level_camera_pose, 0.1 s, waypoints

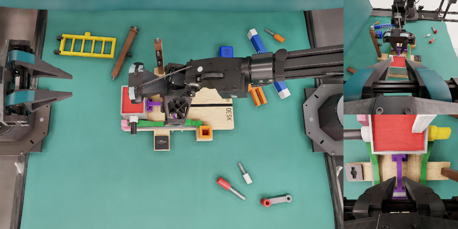R -17 617 167, -29 96 -1, 0 1 100, 9. L -206 425 152, 93 35 7, 8 -1 -100, 28. Camera 673, 0 98 22, 100 0 0
R496654292471596499500501600009 L449606288593535507508499400028

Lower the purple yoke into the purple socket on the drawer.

R497656292473596499500501600000 L449606288593535507507500400029
